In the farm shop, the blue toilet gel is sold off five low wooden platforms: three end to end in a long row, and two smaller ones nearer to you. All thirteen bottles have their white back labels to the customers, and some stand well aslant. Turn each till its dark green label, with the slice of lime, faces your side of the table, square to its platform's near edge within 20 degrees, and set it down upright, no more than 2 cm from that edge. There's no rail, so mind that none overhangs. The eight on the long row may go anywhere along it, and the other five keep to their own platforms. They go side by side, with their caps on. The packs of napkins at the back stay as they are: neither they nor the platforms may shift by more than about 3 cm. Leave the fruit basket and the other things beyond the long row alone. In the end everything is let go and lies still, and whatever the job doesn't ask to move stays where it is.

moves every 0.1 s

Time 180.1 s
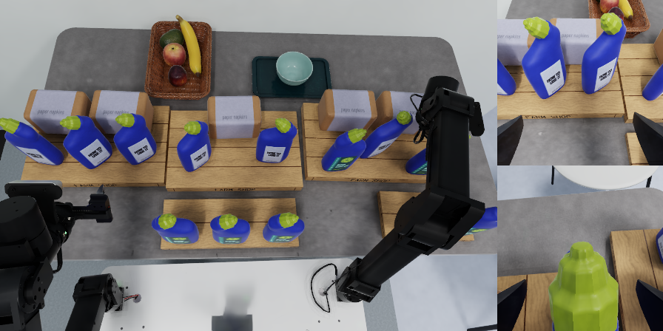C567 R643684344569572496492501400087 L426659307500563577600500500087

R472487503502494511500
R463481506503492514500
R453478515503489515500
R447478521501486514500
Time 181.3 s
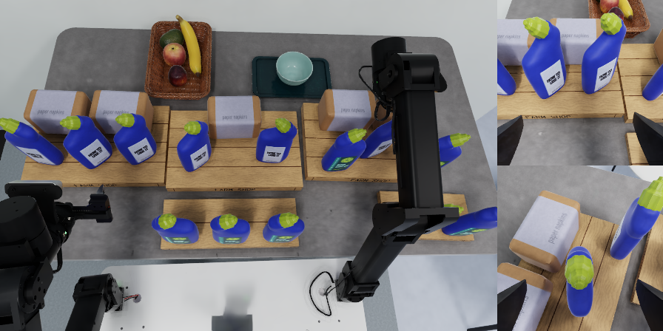C567 R604661357561576523534501406087 L426659307500563577600500500087

R492514500495498506500
R491514500496499506500
R491514500496498506500
R491515500496498506500
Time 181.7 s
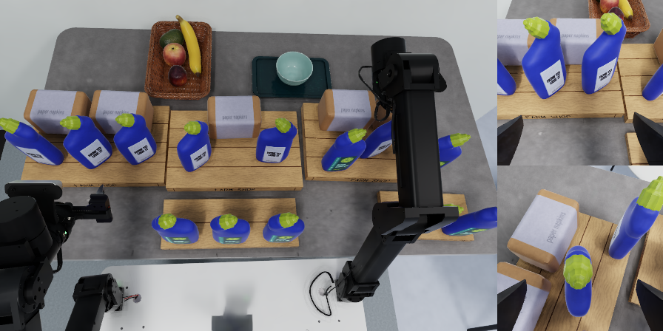C567 R604662356560577522534500406087 L426659307500563577600500500087

R491512500496498506500
R494508501498499504500
R496504500
R498501500
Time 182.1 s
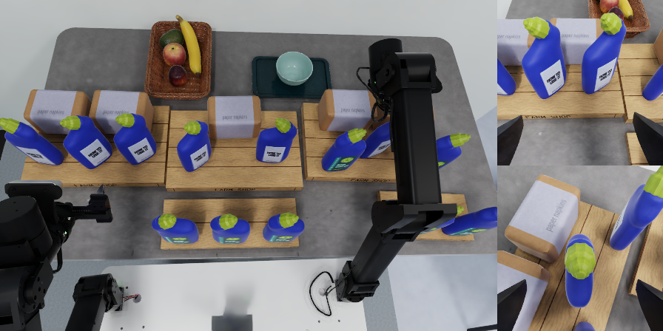C567 R603664356557579520535498406087 L426659307500563577600500500087

hold
hold
hold
R502507500
R504513501
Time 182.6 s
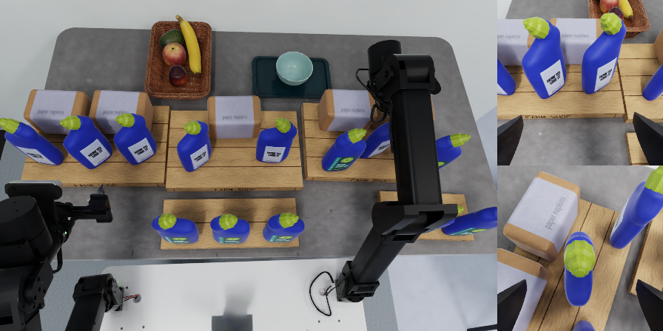C567 R603666356557580520535498406087 L426659307500563577600500500087

R509524504
R512531506
R512535507501500500489
R512534508502500500489
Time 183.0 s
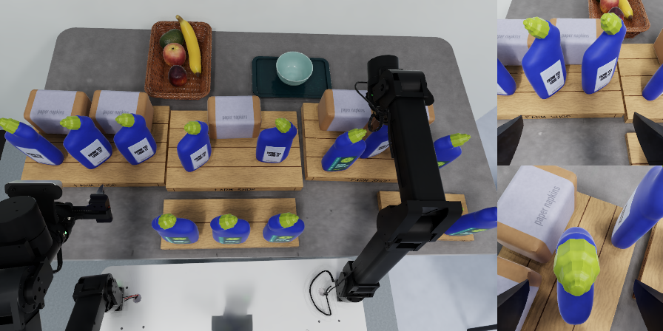C567 R607679357557580518535496406080 L426659307500563577600500500087

R509526507502500500479
R508518506502500500485
R504508504502499500460
R502502503501499500460
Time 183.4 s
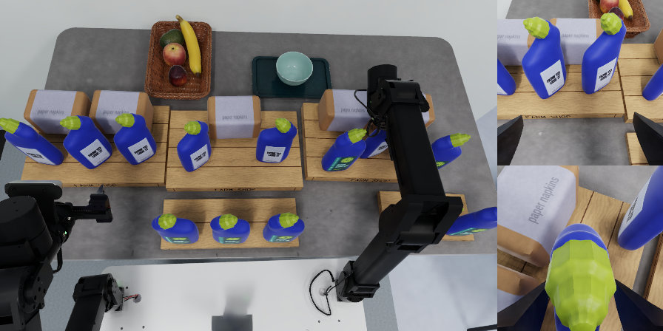C567 R609686358557580519535498406043 L426659307500563577600500500087

R501498502501500500460
R501498501501500500464
R501498501501500500465
R501498501501500500465
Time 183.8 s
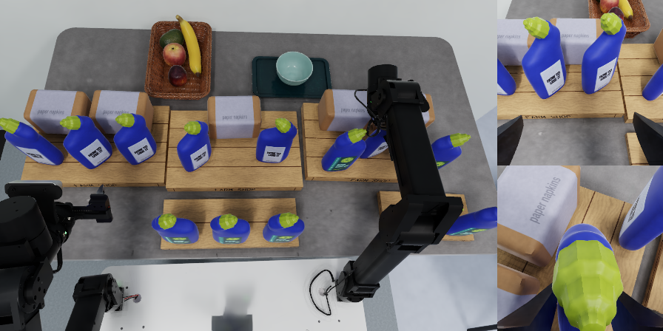C567 R609686358556580519535498406036 L426659307500563577600500500087

R501492501
R501486501
R501484501
R504482501502501496490
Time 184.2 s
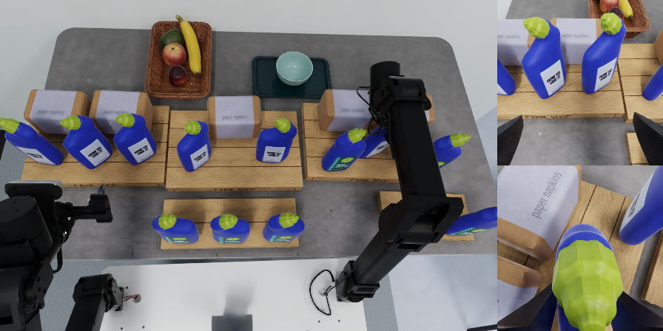C567 R608684358553583519536498407036 L426659307500563577600500500087

R505486501502501495490
R506489501502501495490
R506490502502501495490
R506490502502501495490
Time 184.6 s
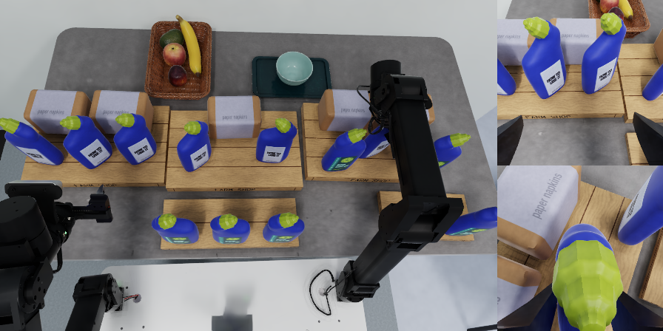C567 R607683358553583518536497407036 L426659307500563577600500500087

R506490502502501495490
R506490502502501495490
R506492502502501495490
R505494501502501496490
